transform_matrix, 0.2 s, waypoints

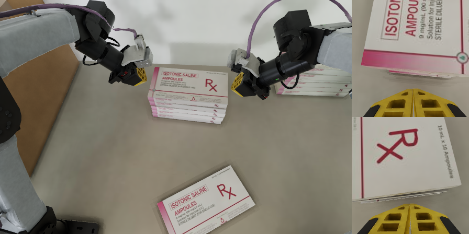R 407 -125 109, 10 63 -77, 99 -16 0, 0. L 422 148 112, 4 -62 -79, -100 -6 -1, 0. Camera 60 2 560, 47 7 -88, 8 -100 -4
right matrix: 0.126 0.987 0.102 0.407 0.760 -0.162 0.629 -0.125 0.637 -0.002 -0.771 0.109; gripper: 0.000
left matrix: 0.042 -0.998 0.042 0.422 -0.784 -0.059 -0.618 0.148 0.619 -0.006 -0.785 0.112; gripper: 0.000

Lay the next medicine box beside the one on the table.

left matrix: 0.056 -0.998 0.024 0.420 -0.772 -0.059 -0.632 0.145 0.633 0.017 -0.774 0.110
